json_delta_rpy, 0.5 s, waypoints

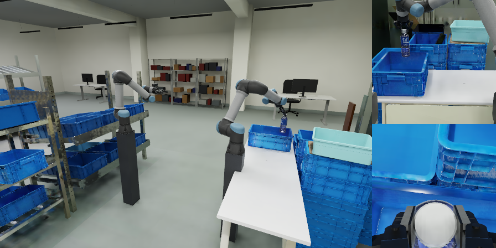R 679 -958 352, 9 -54 -84, -99 -15 -1, 28. L 381 304 549, 6 -99 -11, -100 -6 -1, 85. Camera -1595 -878 863, 87 41 -29, 42 -91 0

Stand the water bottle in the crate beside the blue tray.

{"right": {"position": {"x": 0.9, "y": 8.0, "z": -139.0}, "rotation": {"roll": 0.1, "pitch": 0.0, "yaw": 0.1}, "grip": 0.00}}
